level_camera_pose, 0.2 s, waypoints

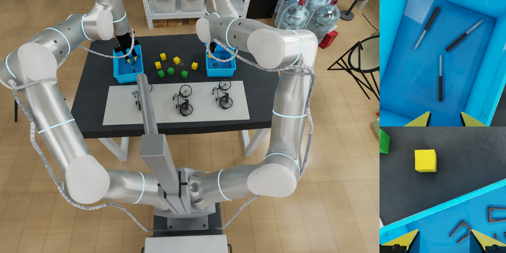R 104 883 917, -10 99 -3, 39 7 92, 41. L -352 886 886, 0 100 1, 88 -1 48, 21. Camera 1000, -2 89 45, 100 2 0
R526721479490599497539507592041 L412722472500600501588499548021

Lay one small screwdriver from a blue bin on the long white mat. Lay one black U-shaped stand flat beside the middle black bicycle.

R541721489496600498528503596042 L412721472500600501588499548021
